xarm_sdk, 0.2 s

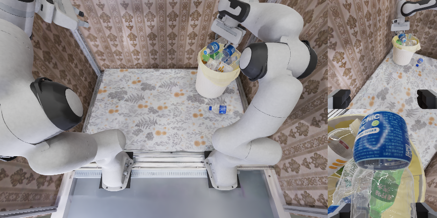R 643 -336 344, -17 22 -96, 78 62 1, 60. L 478 355 600, 34 -66 -66, -89 -46 1, 77. Camera -169 6 952, 49 2 -87, 0 -100 -3
right.set_servo_cartesian([643.3, -336.2, 343.8, 179.6, -15.8, 128.7])
right.set_gripper_position(651)
left.set_servo_cartesian([478.2, 354.6, 600.2, 179.5, -48.3, -62.1])
left.set_gripper_position(837)

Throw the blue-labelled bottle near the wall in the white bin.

right.set_servo_cartesian([632.5, -336.1, 343.7, 180.3, -15.1, 129.0])
right.set_gripper_position(850)
left.set_servo_cartesian([478.3, 354.6, 600.2, 179.5, -48.3, -62.1])
left.set_gripper_position(847)
